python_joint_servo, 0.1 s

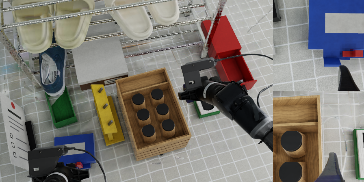R joints 22 86 -71 -12 47 26, 373 -177 209, 58 5 -82, 5 -100 -2, 54. L joints -21 60 -37 8 44 -18, 237 237 129, 46 -4 -89, -10 -99 0, 22. Camera 19 79 997, 43 -10 -90, -22 -98 0
right.servo_j([0.383, 1.501, -1.246, -0.211, 0.826, 0.450])
right.gripper.move(0.054)
left.servo_j([-0.364, 1.053, -0.649, 0.143, 0.762, -0.315])
left.gripper.move(0.022)

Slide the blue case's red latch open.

right.servo_j([0.491, 1.619, -1.358, -0.273, 0.894, 0.563])
left.servo_j([-0.505, 1.145, -0.580, 0.293, 0.620, -0.564])
